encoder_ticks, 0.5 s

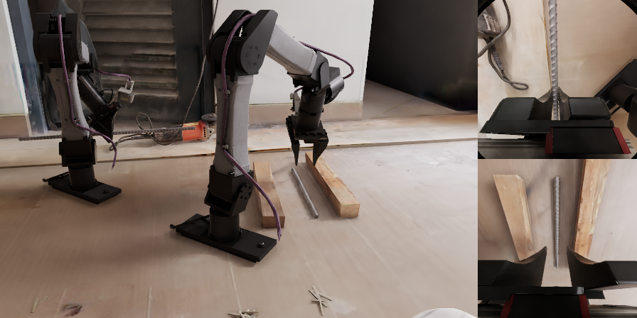R joints -12 93 67 -49 -17 -45, 318 -270 92, 31 23 -92, 58 -81 -1, 44. L joints 45 76 51 -68 33 97, 180 321 90, 33 -43 -84, -78 -62 0, 10. Camera -591 -637 464, 79 50 -36, 53 -85 0
1914,3105,2812,1490,1856,1535,44,2557,2916,2625,1269,2419,3157,10

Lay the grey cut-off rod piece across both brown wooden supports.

1992,3278,2926,1382,2036,1587,39,2557,2916,2625,1269,2419,3157,0
